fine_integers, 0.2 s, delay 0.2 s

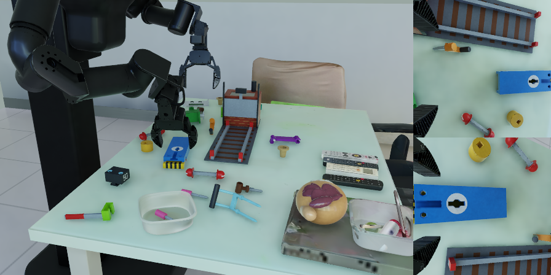R 225 -25 64, -9 47 -88, 99 17 -1, 90. L 205 292 163, 5 -33 -94, -99 -17 0, 105. Camera 648 -1114 556, -26 89 -37, 96 28 0
22462,-2545,6402,-17603,-20745,-4391,8953,20541,29221,16251,22139,-18609,3811,10520

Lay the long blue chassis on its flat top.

21720,-1394,6017,-17317,-20947,-4322,9047,20527,29244,16237,22132,-18633,3803,10520
